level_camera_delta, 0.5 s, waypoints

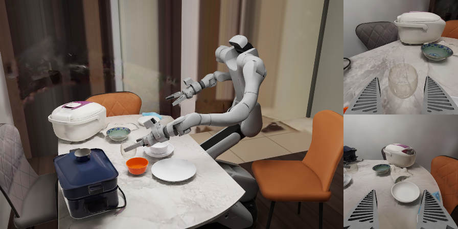R -9 658 2070, -87 38 -32, -35 -1 94, 119. L -217 737 1525, -79 50 36, 42 0 91, 116. Camera 817, 0 34 94, 100 0 0

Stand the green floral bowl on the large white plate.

R500500500500500500499 L551462479500500499502
